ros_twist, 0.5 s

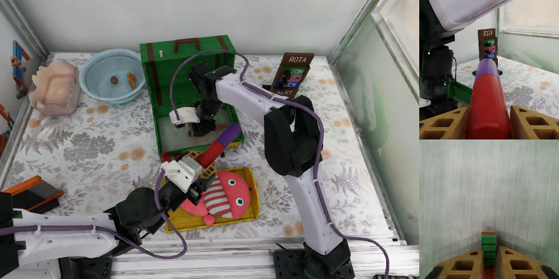R 396 -4 21, -10 33 -94, 96 27 0, 10. L 220 -27 189, 73 -68 0, -68 -73 0, 32. Camera -5 1 702, 48 -7 -88, -4 -100 6

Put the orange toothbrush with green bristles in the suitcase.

right_twist: {linear: {x: 0.000, y: 0.001, z: 0.000}, angular: {x: 0.00, y: 0.00, z: 0.00}}
right_gripper: {position: 0.026}
left_twist: {linear: {x: 0.000, y: 0.000, z: 0.000}, angular: {x: 0.00, y: 0.00, z: 0.00}}
left_gripper: {position: 0.000}
